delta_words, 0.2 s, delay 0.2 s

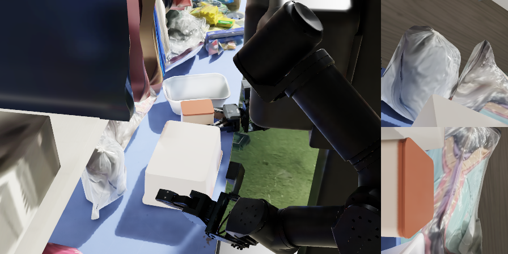R 32 916 1210, -99 3 -13, -13 0 99, 72. L -64 829 801, -87 9 49, 29 88 36, 0. Camera 957, 0 61 79, 100 0 0

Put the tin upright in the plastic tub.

R right 1 up 1 away 1 close 41 L right 0 tipaway 0
